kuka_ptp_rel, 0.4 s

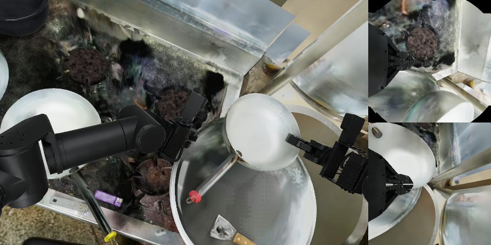R joints -30 -64 13 -85 -79 67 -2, 547 -457 149, 56 19 -81, 5 -98 -19, 4. L joints -54 1 -71 -63 90 32 43, 536 -161 19, 50 -35 -79, -32 -92 20, 0. Camera 150 48 896, 41 -19 -89, 19 -94 29

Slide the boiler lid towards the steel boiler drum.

R: GRIP(0.0)
L: PTP_REL {A1 0.05, A2 0.11, A3 -0.16, A4 -0.14, A5 0.03, A6 -0.15, A7 -0.01}
